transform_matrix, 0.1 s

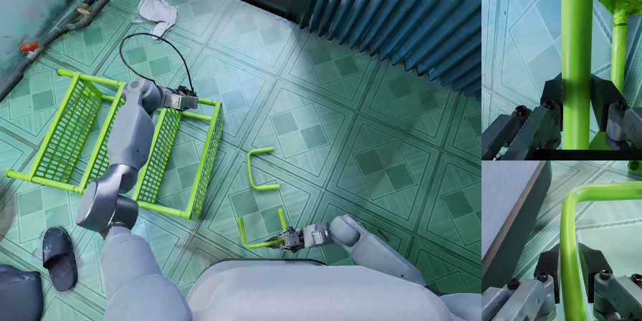R 99 1 74, -16 83 -53, 98 19 0, 17. L 663 277 173, 41 -38 -83, -84 20 -50, 22. Camera 159 103 1103, 26 0 -97, -1 -100 0
right matrix: -0.099 0.982 -0.160 0.099 0.519 0.188 0.834 0.001 0.849 0.000 -0.529 0.074; gripper: 0.017
left matrix: -0.355 -0.841 0.409 0.663 -0.904 0.197 -0.379 0.277 0.238 -0.504 -0.830 0.173; gripper: 0.022

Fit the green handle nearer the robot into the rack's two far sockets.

right matrix: -0.099 0.983 -0.156 0.102 0.521 0.185 0.833 0.001 0.848 0.002 -0.530 0.074; gripper: 0.000
left matrix: -0.355 -0.841 0.409 0.663 -0.904 0.198 -0.379 0.277 0.238 -0.504 -0.830 0.173; gripper: 0.000
